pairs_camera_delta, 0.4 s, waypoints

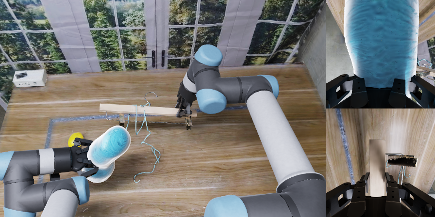R 60 5 1066, -26 55 80, 8 83 -55, 27. L -194 154 944, 87 -1 50, -28 -84 46, 40. Camera 1131, 0 -56 -83

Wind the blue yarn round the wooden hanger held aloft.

R: position x=-5 y=+11 z=+15 rotation rx=-0.5 ry=-0.1 rz=+0.0 grip=-27 | L: position x=+2 y=-5 z=-12 rotation rx=+0.2 ry=-0.1 rz=+0.0 grip=-40
